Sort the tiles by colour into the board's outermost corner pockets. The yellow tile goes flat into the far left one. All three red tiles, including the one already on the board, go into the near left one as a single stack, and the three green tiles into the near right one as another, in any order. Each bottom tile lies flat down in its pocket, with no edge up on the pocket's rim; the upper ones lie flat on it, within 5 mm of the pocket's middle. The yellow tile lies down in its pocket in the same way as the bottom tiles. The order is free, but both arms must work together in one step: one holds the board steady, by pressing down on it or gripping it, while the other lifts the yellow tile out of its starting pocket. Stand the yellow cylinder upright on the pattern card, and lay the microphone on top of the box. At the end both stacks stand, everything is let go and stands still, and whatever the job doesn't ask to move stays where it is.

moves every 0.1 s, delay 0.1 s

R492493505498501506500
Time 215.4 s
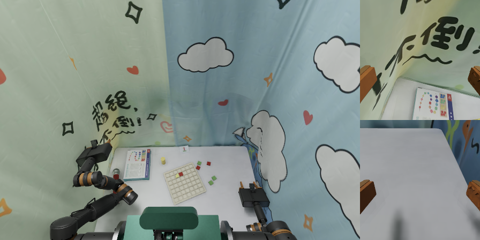C550 R600778362501540591600498500072e601768222 L391704390493541591596478517072e414746342

R483485510497502513500 L499503500
R470473516497503519500e507523542 L499503500
R461468518495504522500e499528558 L499502500
R454461518496504519495 L499502500
R450458516497505517495 L499502500
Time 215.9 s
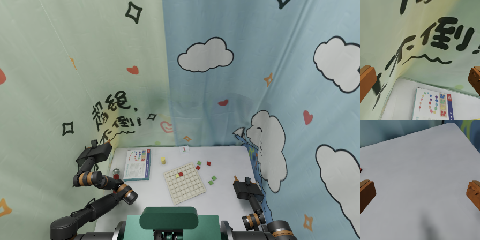C550 R587769368495549587596525491071e597776240 L391704390494541591596478517072e414746342

R447459511498505512494
R446459508499504506500
R445460505501503499495
R445461503502502494500
R450465503504500491494
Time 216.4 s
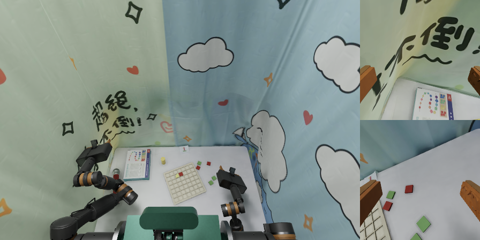C550 R560749372499551586592534482061e568780270 L391704390494541591596478517072e414746342

R455464506506498489495
R466471512507495490494
R474474518508493494500
R485477526508492499494
R490478534508490504495
